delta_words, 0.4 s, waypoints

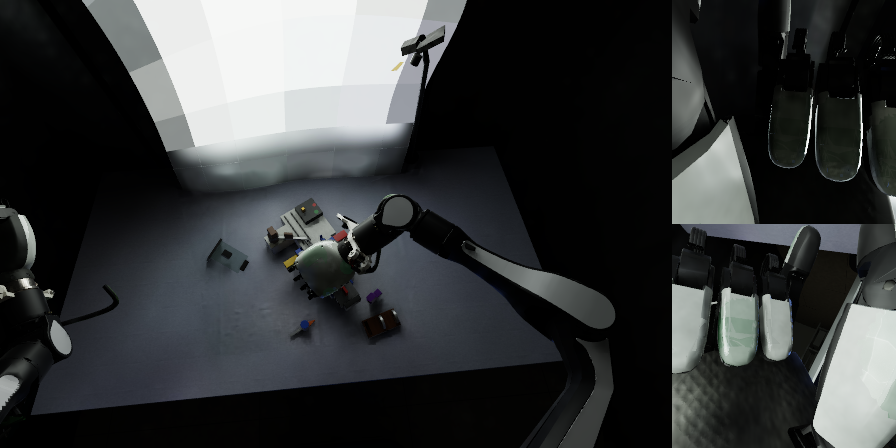R -12 757 260, 23 91 -34, 89 -5 45, 32, tips 51 103 66, 57 50 71, 21 75 0, 32 74 -16, 44 72 -32. L -569 432 221, -79 -61 -5, -16 13 98, 47, tips 36 -110 69, 39 -40 77, 15 -76 5, 30 -74 -7, 46 -73 -20. Camera 953, 0 89 45, 100 0 0

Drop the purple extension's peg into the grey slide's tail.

R right 98 down 113 near 23 tipaway 2 ccw 14 tipright 16 open 6t500499500i500500500 L right 0 tipaway 0 open 6t500501500i500499500m500500500
